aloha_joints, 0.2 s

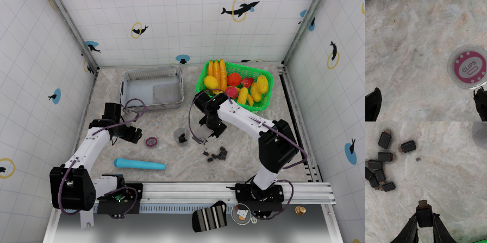R joints 41 97 76 -67 0 -98, 240 -104 115, 4 3 -100, 67 74 4, 15. L joints -4 68 43 -43 9 19, 255 264 98, 37 -17 -91, -41 -91 0, 92. Camera -176 -29 971, 48 5 -87, 2 -100 -5
[-0.074, 1.185, 0.746, -0.749, 0.149, 0.331, 1.00, 0.723, 1.693, 1.333, -1.170, -0.003, -1.710, 0.16]

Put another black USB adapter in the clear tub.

[-0.074, 1.185, 0.746, -0.749, 0.149, 0.331, 1.00, 0.871, 1.934, 1.633, -1.288, -0.005, -1.441, 0.00]
